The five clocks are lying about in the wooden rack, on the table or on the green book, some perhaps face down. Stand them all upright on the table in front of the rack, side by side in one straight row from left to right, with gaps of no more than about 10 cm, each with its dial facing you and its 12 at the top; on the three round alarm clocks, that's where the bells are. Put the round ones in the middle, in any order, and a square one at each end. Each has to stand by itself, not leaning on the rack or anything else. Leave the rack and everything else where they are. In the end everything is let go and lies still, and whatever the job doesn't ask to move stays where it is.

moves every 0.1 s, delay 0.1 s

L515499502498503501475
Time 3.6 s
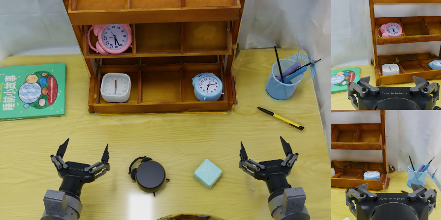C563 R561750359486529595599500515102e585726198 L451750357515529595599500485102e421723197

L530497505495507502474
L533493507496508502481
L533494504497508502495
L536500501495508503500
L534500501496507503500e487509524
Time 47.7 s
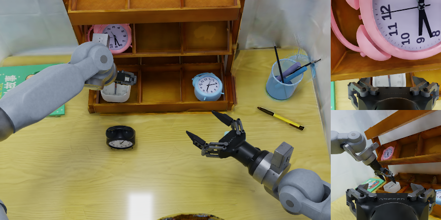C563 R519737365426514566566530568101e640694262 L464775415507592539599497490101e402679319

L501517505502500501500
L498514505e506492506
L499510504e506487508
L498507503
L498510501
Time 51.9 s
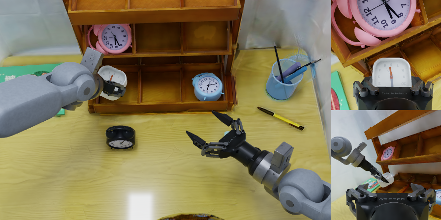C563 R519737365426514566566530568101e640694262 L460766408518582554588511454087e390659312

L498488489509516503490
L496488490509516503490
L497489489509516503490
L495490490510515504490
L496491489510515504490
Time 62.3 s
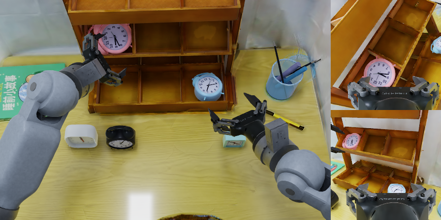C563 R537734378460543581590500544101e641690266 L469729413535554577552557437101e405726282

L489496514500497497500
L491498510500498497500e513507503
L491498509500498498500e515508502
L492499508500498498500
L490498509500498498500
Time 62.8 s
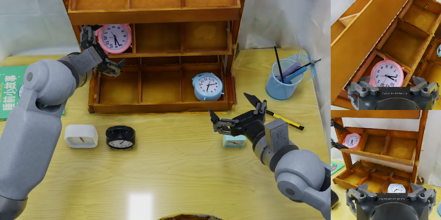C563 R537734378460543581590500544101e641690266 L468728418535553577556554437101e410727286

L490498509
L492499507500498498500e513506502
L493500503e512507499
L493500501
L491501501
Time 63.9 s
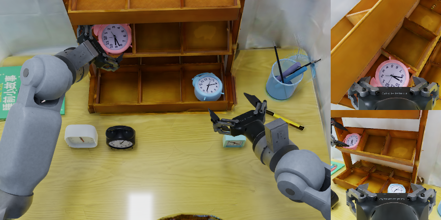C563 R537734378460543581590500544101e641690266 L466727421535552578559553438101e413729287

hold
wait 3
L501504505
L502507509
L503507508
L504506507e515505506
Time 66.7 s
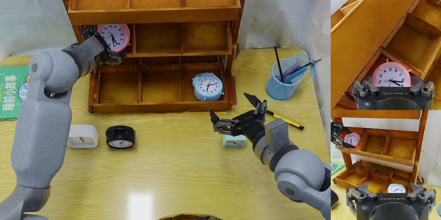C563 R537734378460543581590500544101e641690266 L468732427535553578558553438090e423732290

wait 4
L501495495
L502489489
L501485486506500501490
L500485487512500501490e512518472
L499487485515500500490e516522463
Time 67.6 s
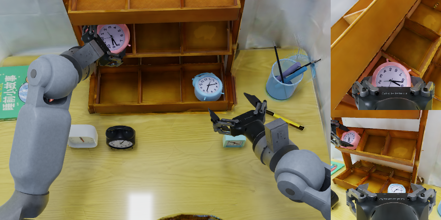C563 R537734378460543581590500544101e641690266 L467727423534547582558558443090e424734284

L501487483516500499490
L501489481515500500490
L503490481514500500490
L503490481508500500490
L502490481e489500483
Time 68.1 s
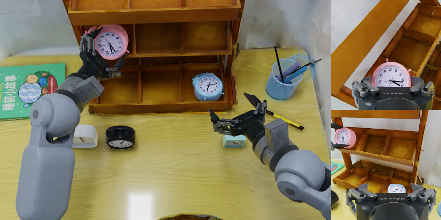C563 R537734378460543581590500544101e641690266 L468724414534526590558570458090e427742267

L514493484503502507490e484497491
L528498485505504513490
L526499488503504510490
L523500488503504511490
L527502487504504515490
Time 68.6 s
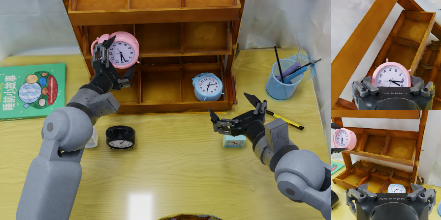C563 R537734378460543581590500544101e641690266 L476724407533528590543581460090e423741263

L523500490503503509490
L521500490503503509490
L522503487505504515490
L530507483505506517490e499500499
L526509483504505517490e503501498
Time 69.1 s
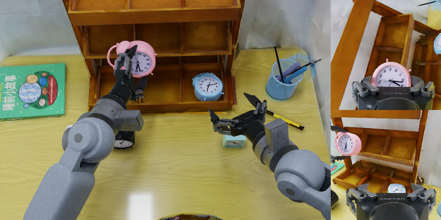C563 R537734378460543581590500544101e641690266 L488727401532530590518591464090e419740263

L526511482504506516490
L524512482504506516490
L520515483504505517490
L518515483505505517490e500501495
L515517483505505517490e501501492
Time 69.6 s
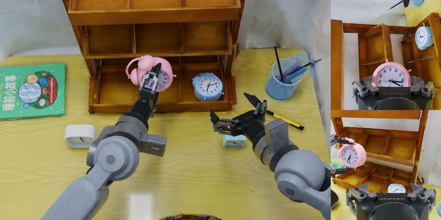C563 R537734378460543581590500544101e641690266 L498735392530532590485595471090e417739263

L515521482504505517490
L511523483504505517490
L508525483503505517490
L505528483503505517490
L504528483504506517490e493498491
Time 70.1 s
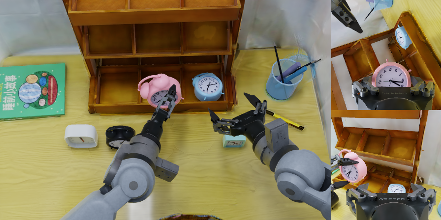C563 R537734378460543581590500544101e641690266 L503747384527534590455587481090e414738260

L501531483504505518490e493498489
L499532483504505517490
L496533483503505517490
L494534484503505517490
L496522490502503510490
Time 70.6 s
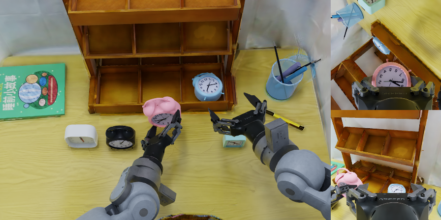C563 R537734378460543581590500544101e641690266 L502763375524535590429569492090e409736257

L495522490502502509490
L493522490504503511490
L493527488502503511490
L495514495501501506490
L497510498501500503490
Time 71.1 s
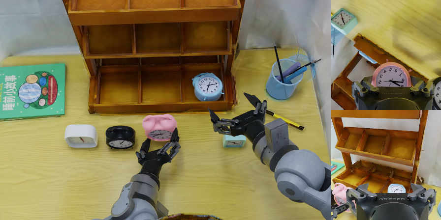C563 R537734378460543581590500544101e641690266 L499774371523536590418558498090e407735255

L497511498502501503490
L498513497501501503490
L497510498e503502493
L498507499501500501490e503502493
L499504500
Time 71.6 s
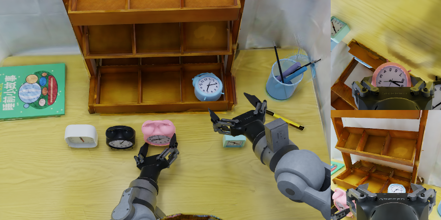C563 R537734378460543581590500544101e641690266 L498779369522536591416554499090e407735253

L499503501
L500503501
L500505501
L501505500
L501502500
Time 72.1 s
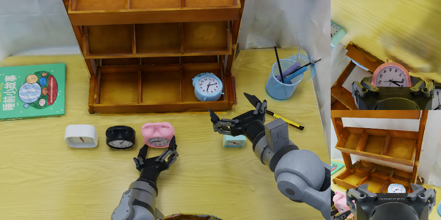C563 R537734378460543581590500544101e641690266 L498782369522536591416554499090e408735253

hold
L501498501
L501498501
L500498501
hold
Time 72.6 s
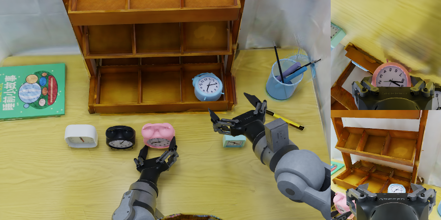C563 R537734378460543581590500544101e641690267 L498783369522536591416554499090e408736252

R500512510495498497496 L500499500500500501514
R500523521489495494500 L500499500500500501512
R503515522492496495500 L501499500500500500511
R504513524492497495500
R501522524488495493500
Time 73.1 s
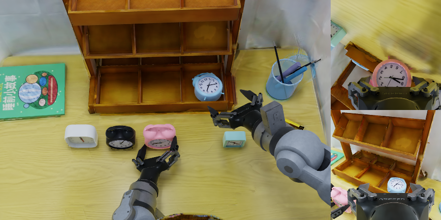C563 R537743384459558570586500550098e638692275 L498782370522535591416554500101e408735252

R501522529489495493500 L498498491
R502522528490496493500e487492539 L496495482
R503523526489495493500e490472546 L493490473e490494476
R504522526489495493500 L491486469e488492472
R506513519494498495500 L494491479499499499500
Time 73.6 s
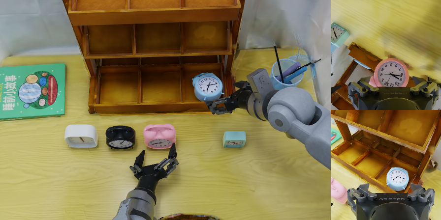C563 R536755396460576551581503559098e630687294 L496778360522535591415553500101e405734247

R505514518494497494500e487466533 L491485495498496493500
R502521519489495493500e478455545 L485477503496493488500
R506521528489495491500 L482472507496492486500
R508521529490495491500 L482470510496491486500e500498488
R508514519495498494500 L481470511496492485500e501499487
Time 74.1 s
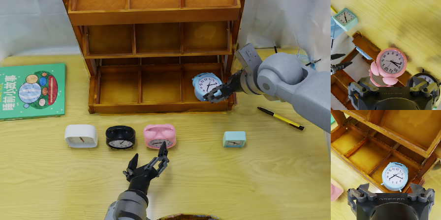C563 R535765404464587533575506566098e621671312 L489768361519538591428568487101e401731241

R508504511499501497500e488479512 L482470510496493484500
R504501502e494480506 L482470511496494486500
R503499502 L485473510497495488500
R502500501 L487477508498497491500e499498493
L489483505498498493500e500499492
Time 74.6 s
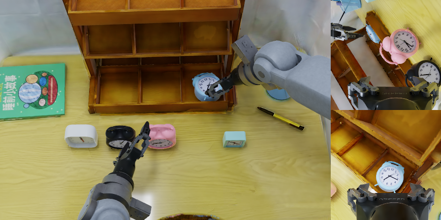C563 R536766407466588533576505565098e615662319 L482756365520540589448581475101e400730238

R502501500e493480505 L491486504499498493500
Re491475507 L493489504499499495500
R504499501 L493492503499499497500
L494493503499499497500
Re491481505 L495494502499499497500
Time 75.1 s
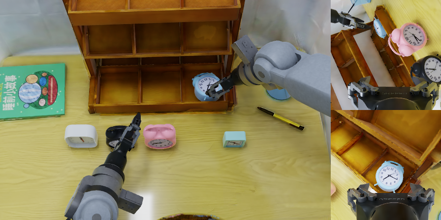C563 R537766407467588533576505565098e613658320 L479750367522540589456585472101e399729237

Re489477507 L495494502499499497500
R502499501 L496494502
L496495502499500498500
L497498501
Re493488504 L498499501
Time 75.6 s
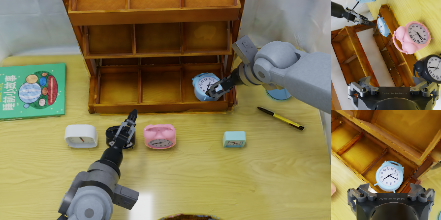C563 R537766407467589532576505565098e611654321 L477748368523541588460587470101e399729237

Re494489503
hold
hold
hold
hold
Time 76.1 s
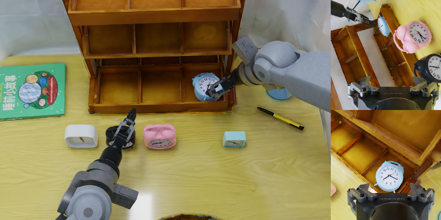C563 R537766407467589532576505565098e610652322 L477748368523541588460587470101e399729237

hold
hold
hold
hold
R496510503501500501500
R492519507503500501500
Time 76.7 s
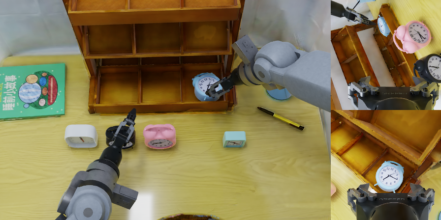C563 R536766408466588534576505565098e609652323 L477748368523541588460587470101e399728237

R495517502
R495515502
R495514506e486503509
R494517504e485504509
R499511502
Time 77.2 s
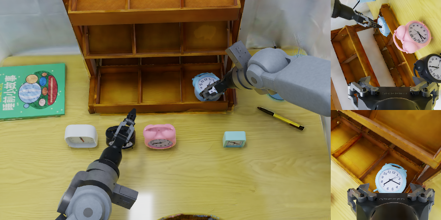C563 R533774410465587535576504565098e605656326 L477748368523541588460587470101e399728237

R500508503
R498509502
R498510502
R498509501
R498508502e491500504
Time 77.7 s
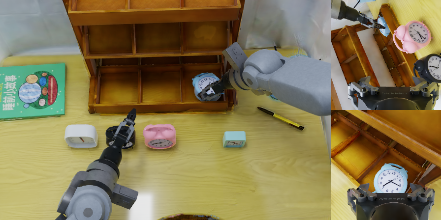C563 R532778412466587535576504565098e601657328 L477748368523541588460587470101e399728237

R497509501e491500505
R499507502
R501504501
R501503499
R501502499
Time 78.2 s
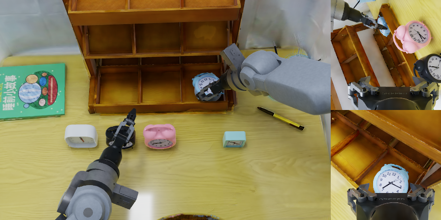C563 R531780413466587535576504565098e599658329 L477748368523541588460587470101e399728237

R500502499
R501502499
R500502499
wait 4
R501500500500500500460
R501500500500500500460
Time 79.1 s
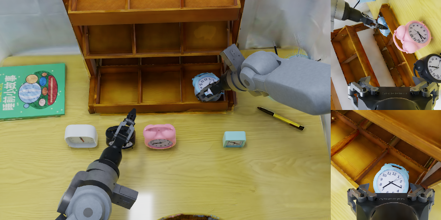C563 R531780413466587535576504565088e599658329 L477748368523541588460587470101e399728237

R500500500500500501460
R500500500500500500460
R500500500500500500460
R500500499500500500460
hold
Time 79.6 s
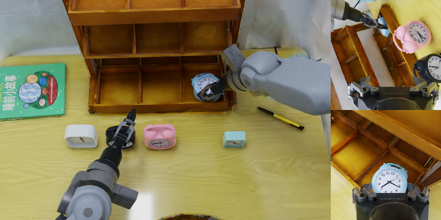C563 R531780413466587535576504565085e600657328 L477748368523541588460587470101e399728237

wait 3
R502490498
R504481497
R505469498501501500490
R505463497501502500490
R501468486501507501490
R500474476502512500490
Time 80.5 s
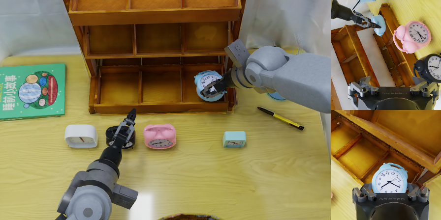C563 R534768409468587537580503560085e605651325 L477748368523541588460587470101e399728237

R492483465501513501490
R488487464502513501490
R490491464502513501490
R490493462501513501490
R492495476501509501490
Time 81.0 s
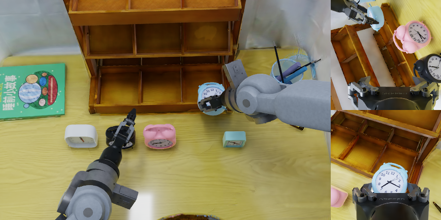C563 R533764391480587546593502537085e613648319 L477748368523541588460587470101e399728237

R491498476501509501490
R495499472502514500490
R492500472501509500490
R490503471500508501490e500516502
R494504470501513501490e497522504
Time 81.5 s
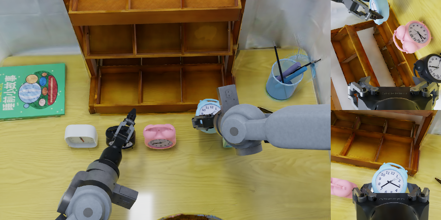C563 R531764379490585551598500519085e613652320 L477748368523541588460587470101e399728237

R493505472500510501490
R491506473501510500490
R493507471502513500490
R491509471500509501490
R492510473500509501490e485521509
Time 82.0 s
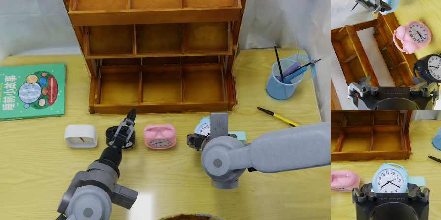C563 R530768364501585553600501497085e607661324 L477748368523541588460587470101e399728237

R494512472501513500490
R492513472500510500490
R491513474501509500490
R494514476501510500490
R494516475500509500490
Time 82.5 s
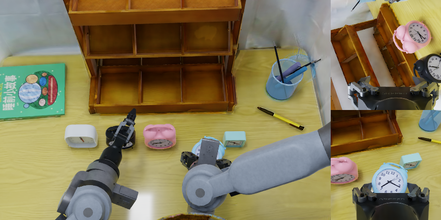C563 R528774351513584553597500476085e598671329 L477748368523541588460587470101e399728237

R497509486501506500490
R497510491500503500490
R498511494500503500490
R498512495500503500490
R498509496
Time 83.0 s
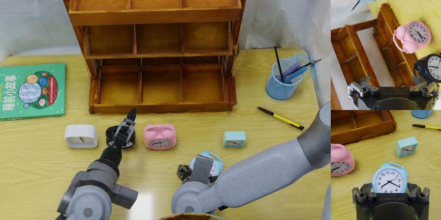C563 R527780345517583552595501469085e591677330 L477748368523541588460587470101e399728237

R499507497501502500490
R500507499
R499507501e502512496
R500507502e504513495
R500507501
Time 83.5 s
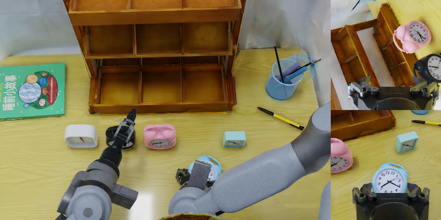C563 R527784344517583553595501468085e590681330 L477748368523541588460587470101e399728237

R500503501
R499500502
R499500502
R499500502
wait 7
R500500500500500500518
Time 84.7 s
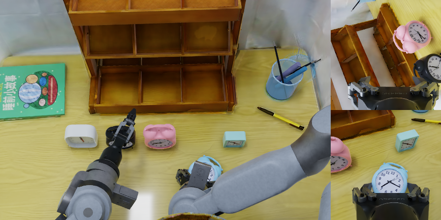C563 R527784344518583553594501467085e590683329 L477748368523541588460587470101e399728237

R500500500500500500518
R500500500500500500516
R500500500500500500505
hold
hold
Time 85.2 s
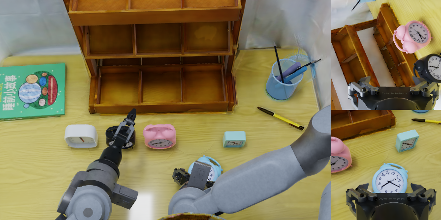C563 R527784345518583553594501467101e592683328 L477748368523541588460587470101e399728237

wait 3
R500501499494504504500
R500502499489508507500
R502501502488511509500
R501502502488511509500
R502502502487511509500
R501501502487510509500
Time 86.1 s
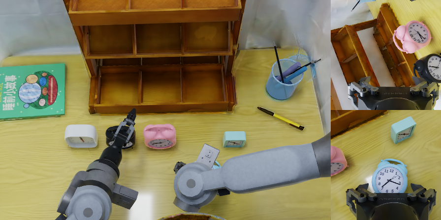C563 R526786343511595530588505452101e603685323 L477748368523541588460587470101e399728237

R502501502488510509500
R502502502488511509500
R502503502487511508500
R502502503488511508500
R502502503488511509500e514522479
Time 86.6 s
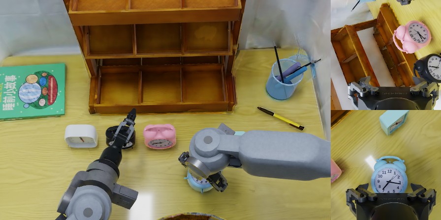C563 R526787343498600506577505436101e611690315 L477748368523541588460587470101e399728237

R503502502487510509500e512527476
R502503500486511509500
R502503502487511508500
R503503503493507504500e501522484
R502503501498503502500e501512491
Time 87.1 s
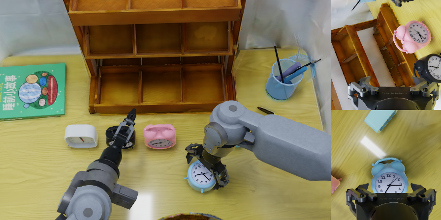C563 R526788343484598487565501424101e615699307 L477748368523541588460587470101e399728237

R500500499
hold
hold
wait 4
R500500500500500500460
R500500500500500500460
